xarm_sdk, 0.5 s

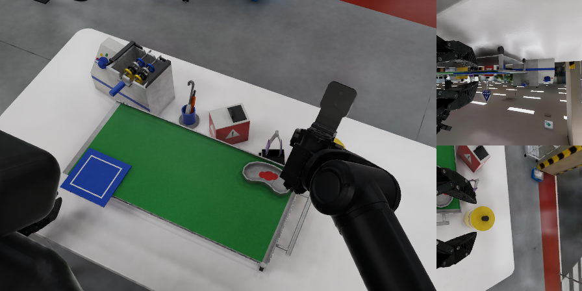R 553 -299 223, 69 -5 -73, -9 -100 -1, 59. L 259 211 75, 94 -35 -1, 1 -1 100, 30. Camera -14 -316 1007, 50 23 -83, 42 -91 0
right.set_servo_cartesian([552.7, -299.4, 223.1, -179.3, -43.4, -5.5])
right.set_gripper_position(530)
left.set_servo_cartesian([259.4, 210.6, 75.1, 90.6, -0.4, 69.7])
left.set_gripper_position(271)

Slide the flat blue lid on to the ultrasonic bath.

right.set_servo_cartesian([551.8, -301.0, 229.7, -179.5, -43.7, -5.4])
right.set_gripper_position(536)
left.set_servo_cartesian([288.4, 202.4, 71.2, 89.7, -0.4, 70.0])
left.set_gripper_position(0)
